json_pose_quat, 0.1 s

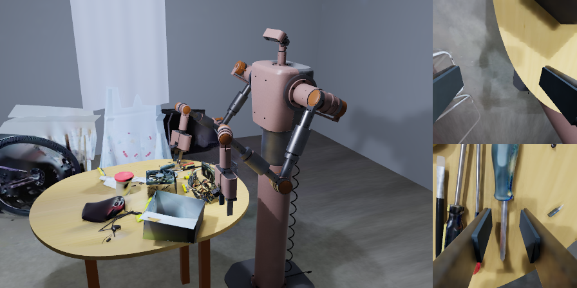R 456 -306 34, 23 8 -97, 35 -94 0, 29. L 443 405 107, -2 -1 -100, 0 -100 1, 78. Camera 950 1673 872, -32 -88 -34, -94 35 0
{"right": {"position": [0.456, -0.306, 0.034], "rotation": [0.021, -0.976, -0.178, -0.121], "gripper": 0.029}, "left": {"position": [0.443, 0.405, 0.107], "rotation": [0.006, 1.000, -0.001, -0.009], "gripper": 0.078}}

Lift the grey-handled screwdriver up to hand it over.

{"right": {"position": [0.459, -0.305, 0.019], "rotation": [0.023, -0.976, -0.180, -0.119]}, "left": {"position": [0.444, 0.405, 0.110]}}
